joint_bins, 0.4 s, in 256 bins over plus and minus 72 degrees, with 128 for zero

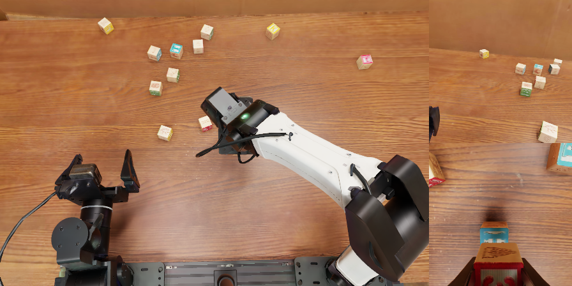R joints 40 106 73 -49 10 40, 308 -32 83, 25 -1 -97, -1 -100 1, 29. L joints 6 2 1 -5 3 -4, 245 260 186, 99 3 -11, 3 -100 8, 96. Camera 66 34 790, 32 -1 -95, -3 -100 0

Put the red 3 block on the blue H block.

128 132 126 135 128 127 50 128 128 128 128 128 128 254
